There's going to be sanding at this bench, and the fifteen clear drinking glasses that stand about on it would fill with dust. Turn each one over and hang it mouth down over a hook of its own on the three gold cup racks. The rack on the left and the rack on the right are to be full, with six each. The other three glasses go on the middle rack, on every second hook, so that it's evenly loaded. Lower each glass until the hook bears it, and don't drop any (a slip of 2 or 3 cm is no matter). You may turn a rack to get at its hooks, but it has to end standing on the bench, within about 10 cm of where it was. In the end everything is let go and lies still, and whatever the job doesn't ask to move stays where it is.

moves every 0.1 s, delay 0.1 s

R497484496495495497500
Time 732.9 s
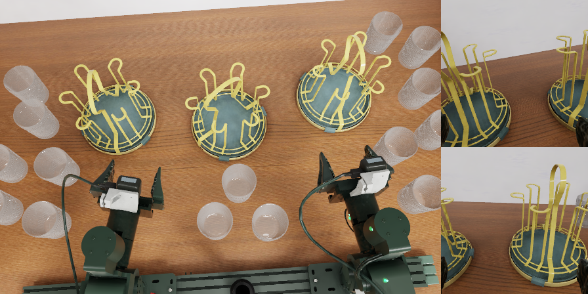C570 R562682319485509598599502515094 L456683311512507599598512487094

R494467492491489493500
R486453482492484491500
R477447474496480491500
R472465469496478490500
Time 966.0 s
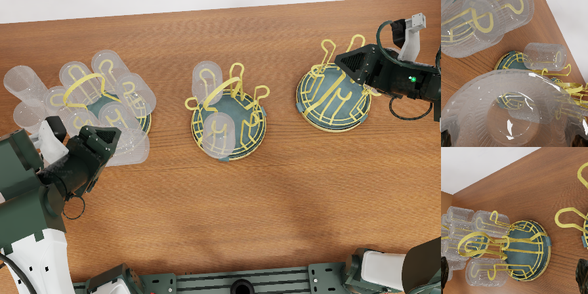C570 R560655351437553557571569514092 L449664316534562571554426540077

R474490481494500519500 L535478512507508481490
R473489480494500519500 L537482510504509479490
R472490480494500520500 L539482512505509479490
R475492480494500518500 L537482509504509481490
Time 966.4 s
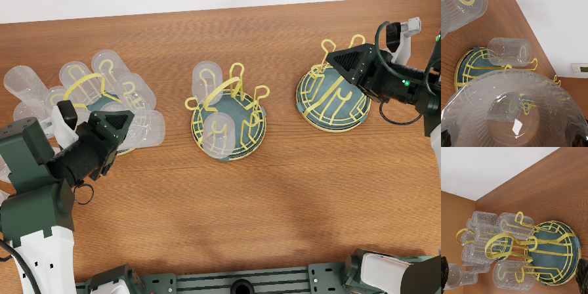C570 R553651349430543558559579513092 L458658323546548574545415527077

R474492479492500519500 L538483507502509480490
R473492480492500520500 L539482510503509480490
R475494481492500519500 L536483509502508481490
R475495481490500519500 L537485508500508481490
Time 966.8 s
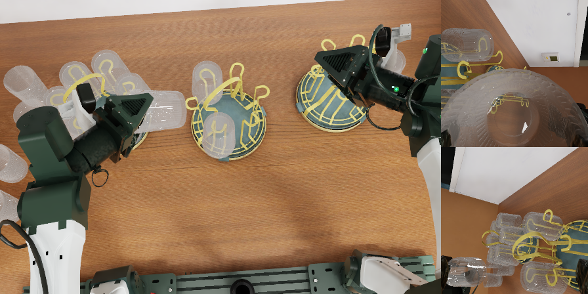C570 R544646346424530558544589513092 L470652329560530574532406513077

R475496481490501519500 L538484511501508481490
R475497482490501518500 L538484511501509482490
R476497484489502518500 L537488512499508483490
R476498488489503517500 L538489514499507484490
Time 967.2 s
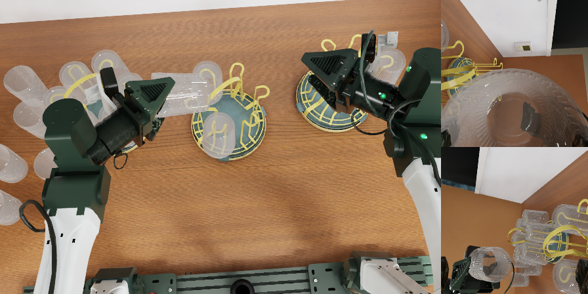C570 R536642342419519556531594512092 L480647334569516571519402503077

R476499490489503517500 L539488517499506484490
R485503493490503513500 L525492512497503488490
R484504498490504513500 L523495515496501491490
R479504501492504513500 L526492519499499493490
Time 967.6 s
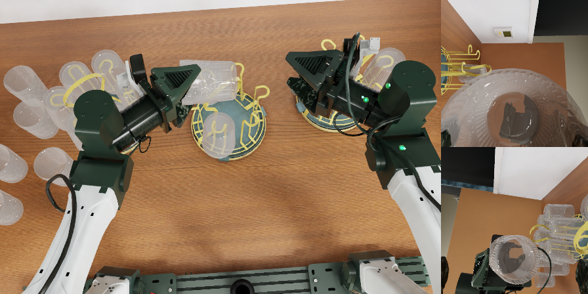C570 R528639341417509555516598508092 L492646339576505564506400501077

R474504503492504514500 L533489522501500493490
R483511505490505511500 L524483519503499494490
R487518511489505507500 L511476513504497496490
R488517514492505505500 L502474507505497497490
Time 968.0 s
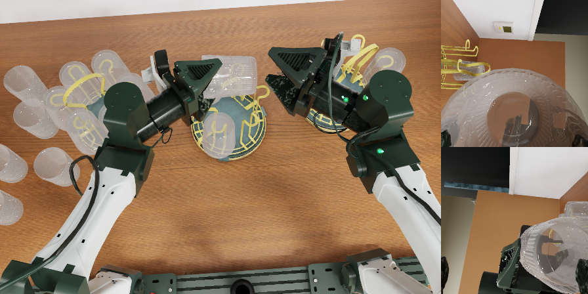C570 R519636341417501556505600506092 L501649344578505563502400504077

R486516514494504503500 L501474504505498497490
R488512512495503502500 L502477503504498497490
R490506509497503502500 L502477502504499497490
R490501505 L503477501505500497490
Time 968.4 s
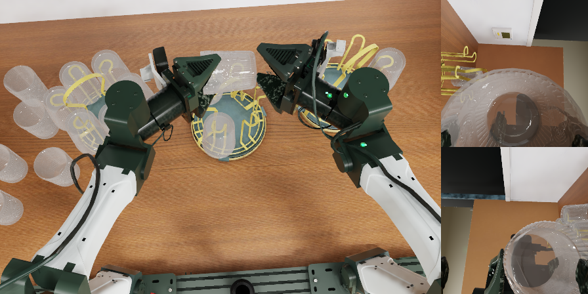C570 R516641346419503559504600500092 L500648346576504565502400504077

R489497502 L504480499504501498490
R488497501500498503500 L505485497503502498490
R487499500500497503500 L504490496502502499490
R491497503 L500497498
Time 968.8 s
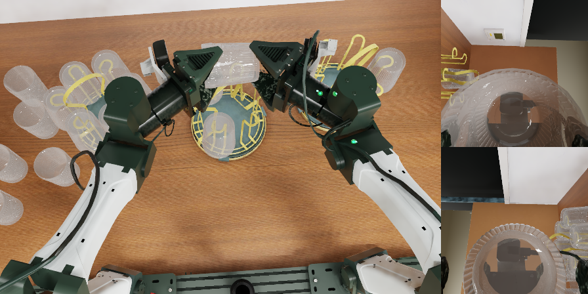C570 R513642348419503559503600500092 L501644346576500565500400501077

R494495501 L498499500
R497493500 L498499500
R499493500 L498499500
R499493500 L498499500
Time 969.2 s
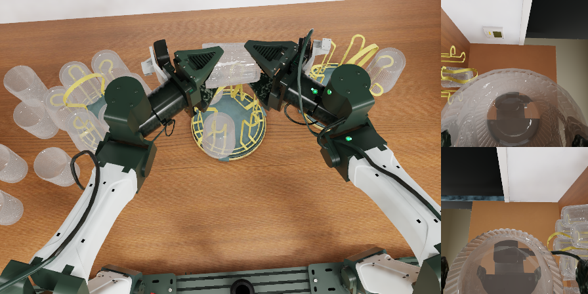C570 R511643348419502558502600499092 L501643346576500565500400501077

R499494499 L498499500
R500494499 L498499500
R500495499 L498499500
R501496500
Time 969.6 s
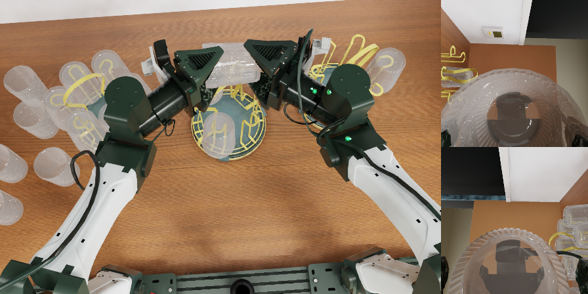C570 R510642348419501558502600500092 L501643346576500565500400501077

R500497500
R500497499
R500498499
hold
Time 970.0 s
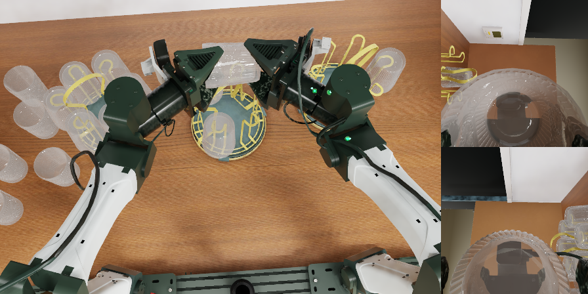C570 R510642348419501558501600500092 L501643346576500565499400501077

hold
hold
R500499499500500500460
R501498499500500500460
R501498499500500500460
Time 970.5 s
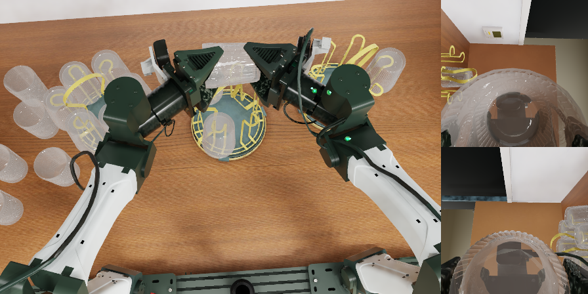C570 R510642348419501558501600500070 L501643346576500565500400501077

R501499499500500500460
R500499499500500500460
R501499499500500500460
hold
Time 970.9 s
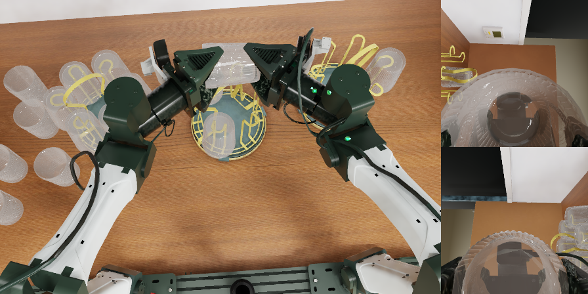C570 R510642348419501558501600500068 L501643346576500564500400501077

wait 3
L500501500500500500517
L500501500500500500517
L500501500500500500515
R500497500 L500504501
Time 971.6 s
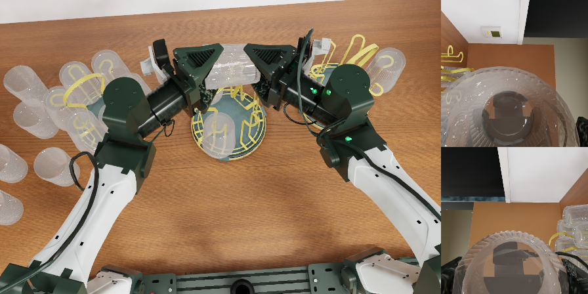C570 R510642348419502558502600499068 L501642345576499564499400499093

R500497500 L500505502
R500497500 L500505502
R513498499 L488506497
R525499497501499499490 L476508494
R533502497502498494490 L465513488499501505500
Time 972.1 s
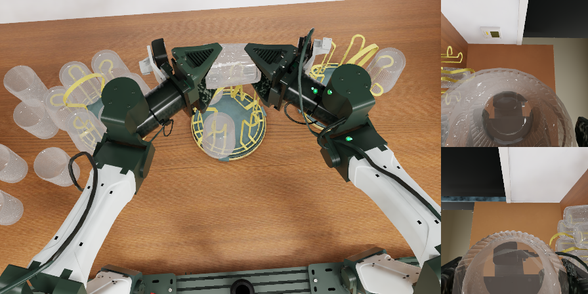C570 R513641348419501559501600500068 L498641346576498566499400498093

R533508496503496488490 L463520481498503510500
R527512495504494485490 L468525479498504512500
R523505496507492483490 L470526478499505514500
R521495497511492483490 L470528478500506516500
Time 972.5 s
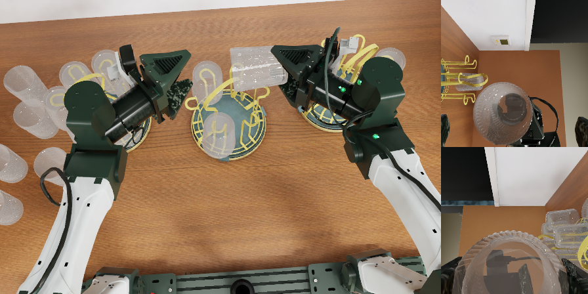C570 R524646349420512559511599495068 L486644342574506567507400501093

R519489497514492483490 L469526479501506517500
R519492498515491482490 L469521479504507519500
R520495499514491481490 L469514480507507520500
R518496501514491483490 L474505484511508518500
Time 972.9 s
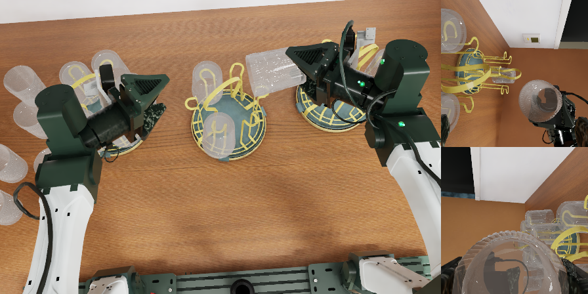C570 R533645348420525555530595501068 L472655335572527564526404511093

R518499504513491482490 L474505485512508520500
R520505506511491481490 L471510484510508521500
R517507507510492484490 L475510489510507518500
R518506507511492482490 L472514492510507520500
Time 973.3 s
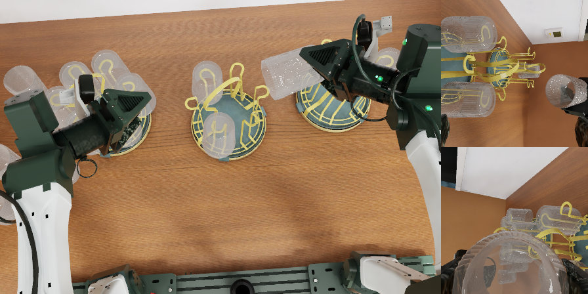C570 R539645348423534554545589508068 L464657329569536562541409507093

R519506506510491481490 L470518490506506520500
R517505507510492484490 L474516493506505517500
R519506510511493483490 L471518493506505520500
R521510509509493481490 L467521490503505521500
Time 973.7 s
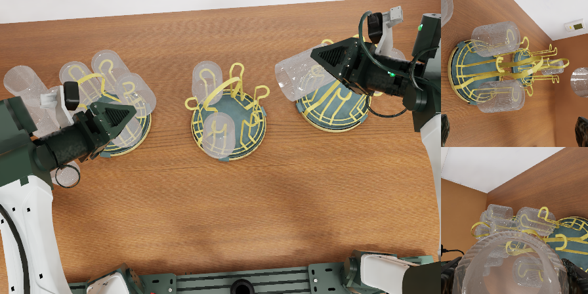C570 R545645349426543552558579517068 L455660325565545561557418501093

R518509508507494484490 L471519493502504518500
R521510510508493482490 L470521493503504520500
R523510509507493481490 L467523489501504521500
R519510509506494485490 L472520490500503517500
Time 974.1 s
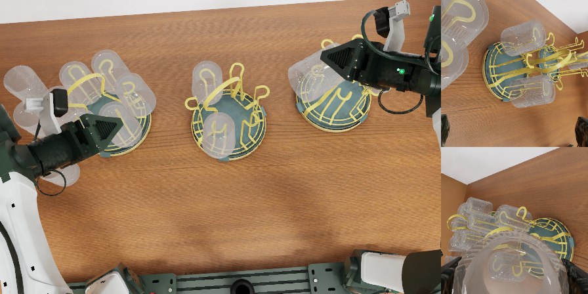C570 R551646349433553552570567524068 L445664322556556561571430498093

R521511509506494483490 L470522490499503518500
R522512507505494482490 L467524487499503519500
R520511508504494485490 L472522489498502515500
R522513508504494484490 L471524487497503516500
